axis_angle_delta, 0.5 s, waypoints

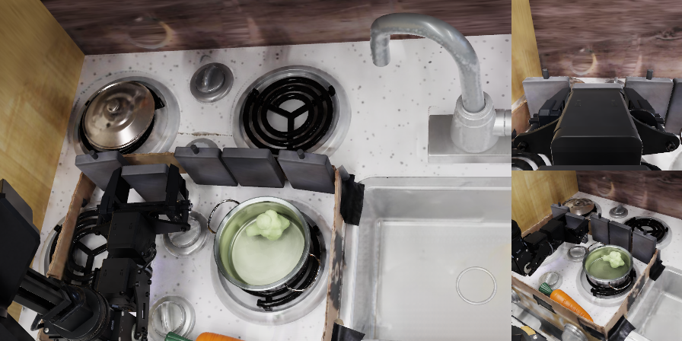R 307 128 52, 99 4 -11, 4 -100 0, 52. Camera 9 -191 705, 41 28 -87, 9 -96 -26

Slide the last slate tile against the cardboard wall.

position: -0.3 -0.1 3.7; rotation: -0.54 0.42 0.73 2.3; gripper: 5.3
